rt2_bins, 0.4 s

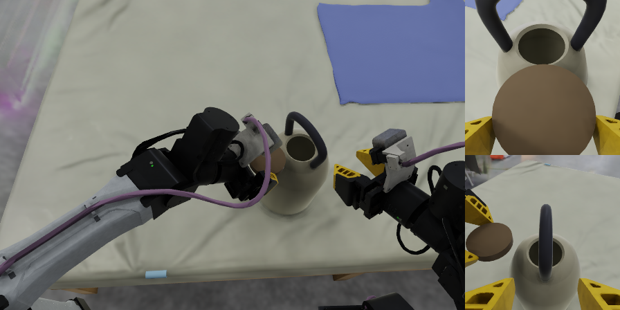R 245 -206 341, 80 46 -38, 50 -87 0, 47. L 284 -58 271, 36 -71 -61, -88 -47 2, 70. Camera 5 13 822, 47 -3 -88, -2 -100 2

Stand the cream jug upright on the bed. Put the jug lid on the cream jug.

0 128 128 128 128 128 128 125 128 128 128 126 127 129 82
